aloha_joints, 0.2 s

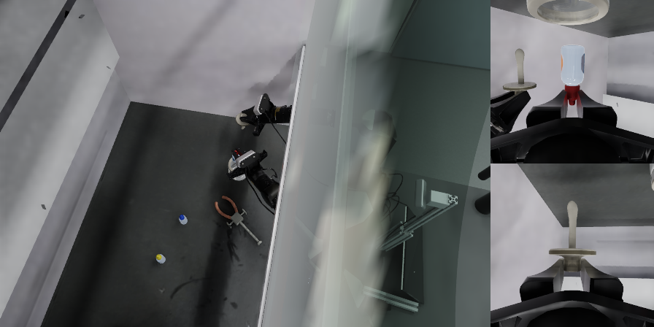R joints -1 97 -79 -2 12 2, 519 -317 197, 91 -4 -42, 4 100 -1, 22. L joints -41 136 -128 0 10 -1, 516 -173 175, 72 -65 -22, 67 74 0, 11. Camera 352 386 1295, 10 -42 -90, -97 -23 0
[-0.722, 2.379, -2.235, 0.001, 0.167, -0.009, 0.13, -0.021, 1.694, -1.371, -0.031, 0.214, 0.030, 0.26]

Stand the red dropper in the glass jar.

[-0.727, 2.394, -2.237, -0.002, 0.162, -0.009, 0.08, -0.021, 1.694, -1.371, -0.031, 0.214, 0.030, 0.00]
